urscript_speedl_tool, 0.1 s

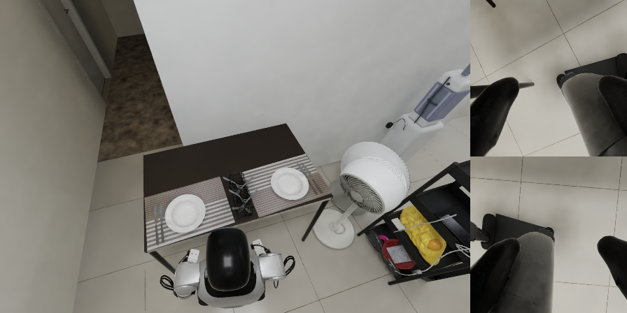R 92 1266 293, -16 88 44, 93 0 36, 70. L -259 1248 254, -2 85 53, 98 13 -18, 70. Camera 1061, -2 79 62, 100 3 0

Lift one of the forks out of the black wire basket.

speedl(in_tool([0.000, 0.000, 0.000, 0.00, 0.00, 0.00]), a=5) # right
rq_move(0) # right
speedl(in_tool([-0.003, -0.208, -0.136, 0.52, 0.35, 0.16]), a=5) # left
rq_move(0) # left
